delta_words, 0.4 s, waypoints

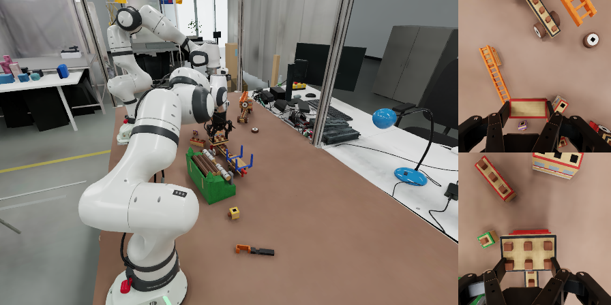R -53 619 1119, 0 100 -1, 89 0 46, 77. L -86 513 1447, 5 100 5, 69 0 -72, 63. Camera 716, 0 53 85, 100 0 0

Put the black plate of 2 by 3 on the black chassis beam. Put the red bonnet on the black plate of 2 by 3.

R down 2 away 2 tipaway 1 close 40 L right 0 tipaway 0 close 41
